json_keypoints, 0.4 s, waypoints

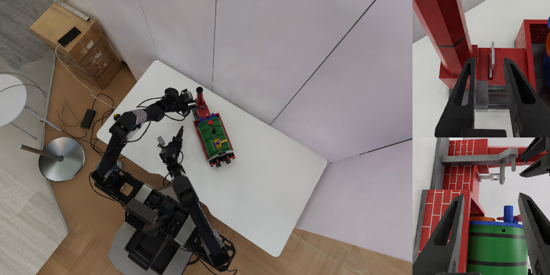R 408 146 107, 95 28 -13, 14 -4 99, 47. L 557 154 150, 68 -51 -52, -60 -80 0, 26. Camera 165 -159 1323, 22 14 -97, 53 -85 0
{"right": {"points": [293.9, 113.2, 122.7, 403.4, 147.7, 74.2, 413.0, 145.2, 140.6]}, "left": {"points": [475.6, 215.3, 212.6, 543.3, 135.2, 150.0, 571.2, 172.1, 150.1]}}

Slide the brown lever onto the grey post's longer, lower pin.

{"right": {"points": [293.9, 113.2, 122.6, 403.3, 147.7, 73.6, 413.1, 145.2, 140.8]}, "left": {"points": [446.3, 284.9, 238.9, 515.4, 223.2, 159.1, 536.8, 265.4, 159.0]}}
